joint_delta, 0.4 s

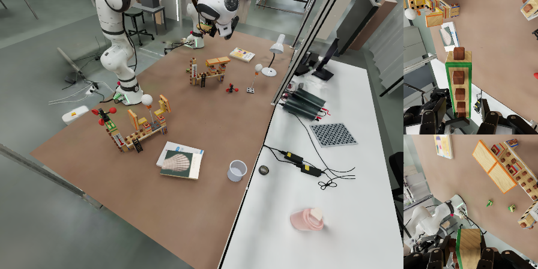R joints 12 9 9 -94 50 87 10, 434 -123 450, -46 65 -61, -6 -71 -70, 44. L joints -36 0 -23 -117 17 168 99, 386 -95 466, 46 -64 -61, 5 71 -70, 54. Camera 865 -1173 860, -23 55 -80, 89 46 6

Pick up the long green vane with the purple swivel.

R500500500500501500500460 L500542502526545522468499
